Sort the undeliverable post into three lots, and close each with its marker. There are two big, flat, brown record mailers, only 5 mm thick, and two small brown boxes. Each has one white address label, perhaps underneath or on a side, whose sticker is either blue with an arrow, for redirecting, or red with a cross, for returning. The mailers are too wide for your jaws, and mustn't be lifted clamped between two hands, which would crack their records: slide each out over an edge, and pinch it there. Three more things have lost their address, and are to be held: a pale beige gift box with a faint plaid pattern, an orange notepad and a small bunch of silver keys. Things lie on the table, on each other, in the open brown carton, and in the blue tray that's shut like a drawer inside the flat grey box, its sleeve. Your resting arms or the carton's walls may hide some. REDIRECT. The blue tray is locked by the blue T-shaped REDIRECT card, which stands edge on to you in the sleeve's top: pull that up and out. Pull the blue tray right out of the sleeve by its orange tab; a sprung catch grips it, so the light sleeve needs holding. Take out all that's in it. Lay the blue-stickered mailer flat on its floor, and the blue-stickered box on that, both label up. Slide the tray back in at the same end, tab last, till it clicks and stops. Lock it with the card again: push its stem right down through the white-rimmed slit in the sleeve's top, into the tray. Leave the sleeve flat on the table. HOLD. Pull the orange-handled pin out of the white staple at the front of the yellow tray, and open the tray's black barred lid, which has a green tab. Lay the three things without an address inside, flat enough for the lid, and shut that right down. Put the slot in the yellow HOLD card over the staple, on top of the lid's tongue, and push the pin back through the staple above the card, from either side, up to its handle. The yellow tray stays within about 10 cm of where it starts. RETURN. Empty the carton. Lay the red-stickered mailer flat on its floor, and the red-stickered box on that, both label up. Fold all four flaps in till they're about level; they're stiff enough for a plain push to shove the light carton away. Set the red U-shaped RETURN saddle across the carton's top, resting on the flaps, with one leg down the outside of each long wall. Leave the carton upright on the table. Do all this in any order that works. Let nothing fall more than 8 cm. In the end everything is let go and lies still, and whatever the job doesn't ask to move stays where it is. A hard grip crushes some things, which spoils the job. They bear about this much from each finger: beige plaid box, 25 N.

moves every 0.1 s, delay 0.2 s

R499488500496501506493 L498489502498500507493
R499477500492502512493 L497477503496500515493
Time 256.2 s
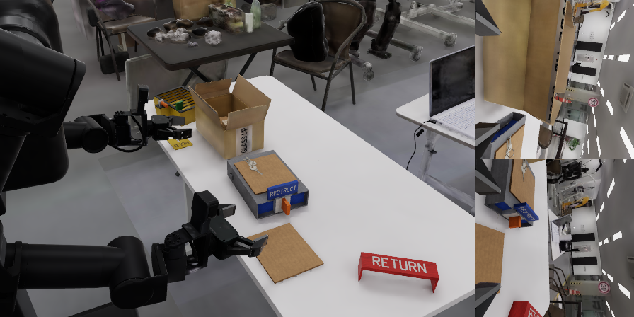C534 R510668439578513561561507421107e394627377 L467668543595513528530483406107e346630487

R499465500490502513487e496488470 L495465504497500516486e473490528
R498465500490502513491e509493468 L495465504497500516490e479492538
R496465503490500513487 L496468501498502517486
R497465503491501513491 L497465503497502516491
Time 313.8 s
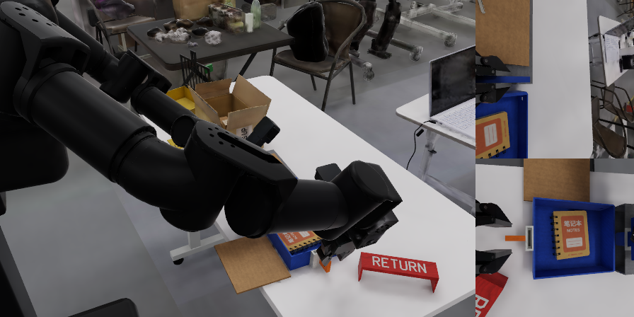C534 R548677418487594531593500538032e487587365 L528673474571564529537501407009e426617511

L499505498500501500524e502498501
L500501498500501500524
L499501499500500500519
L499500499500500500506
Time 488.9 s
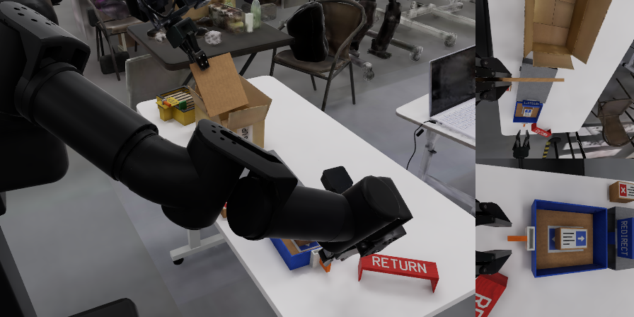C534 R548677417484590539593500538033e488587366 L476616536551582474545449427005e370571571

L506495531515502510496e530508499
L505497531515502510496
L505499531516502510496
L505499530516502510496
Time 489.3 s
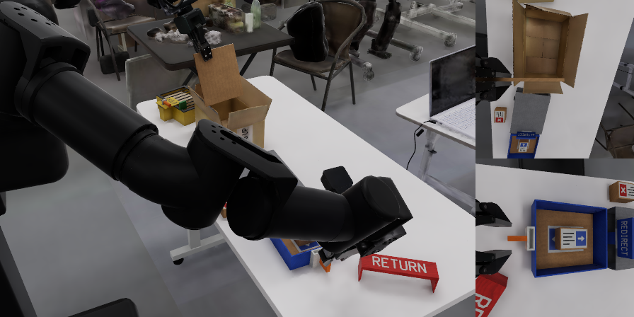C534 R548677417484590539593500538033e488587366 L477615550536593494550475417005e381573571

L504503531515502511496
L504506534515501511496
L504513533516501511496e523487497
L503517528515502510496e520486497
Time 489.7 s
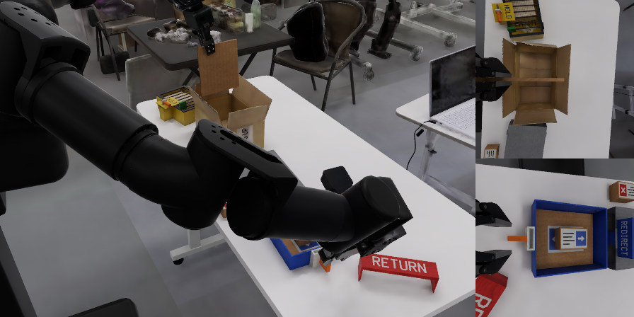C534 R548677417484590539593500538033e488587366 L479616563522597515549502413005e391572570

L501512519510501507496
L501514510505500503496
L500518505
L498519502501500502496e500495500
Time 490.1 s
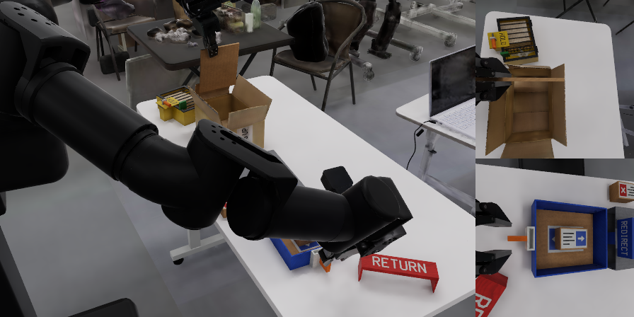C534 R548677417484590539593500538033e488587366 L480622571513595529547519414005e397569569

L498516502e501491501
L499510505
L499508504
L499508503502500501496
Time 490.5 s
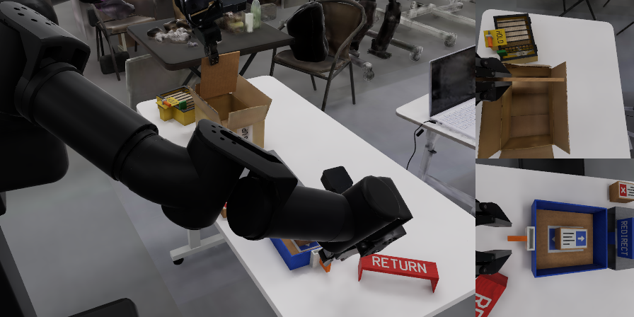C534 R548677417484590539593500538033e488587366 L480628571512595529546520414005e398568569

L498509503e501494500
L499509502e501492500
L499506503
L499503503
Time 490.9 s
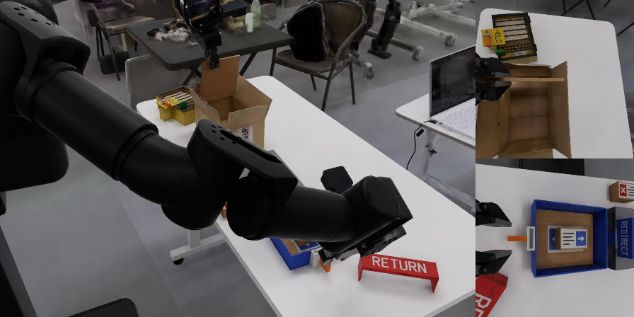C534 R548677417484590539593500538033e488587366 L480632572511595530546522414005e398568569

L499502502
L499501501
L499501501
L499501501
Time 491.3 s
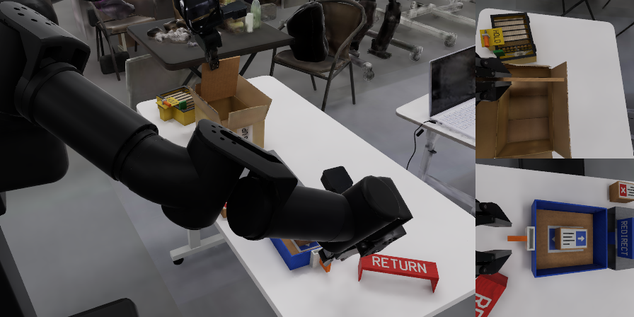C534 R548677417484590539593500538033e488587366 L480632572511595530546522414005e398567569

L499501501
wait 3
L499502500501499501496
L499504499501497501496
L500509498
L499513498
L499522500e501501500
L498530501e501504499
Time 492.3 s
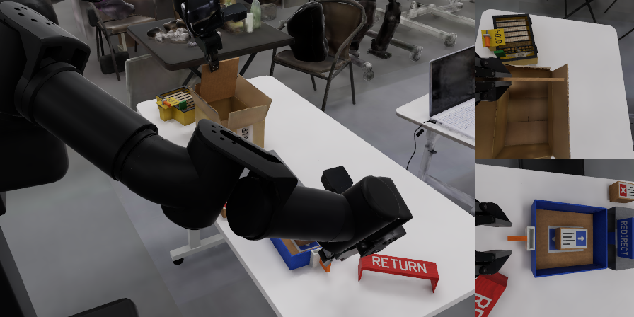C534 R548677417484590539593500538033e488587366 L479634573510594532548523416005e398568569

L497532503
L497533503
L498521500
L498518500
